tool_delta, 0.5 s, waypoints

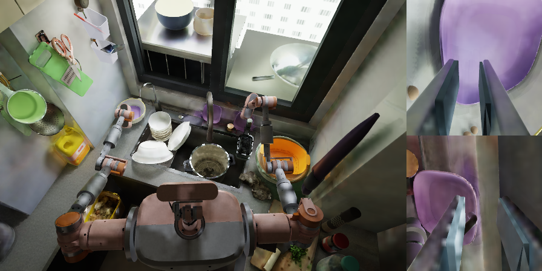R 270 1121 951, -6 84 54, 34 -49 80, 23. L -466 1256 981, -4 83 55, -7 -55 83, 14. Camera 1507, 1 83 56, 100 -2 0

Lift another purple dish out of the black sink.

R490495546501484486499 L496501419500500500498
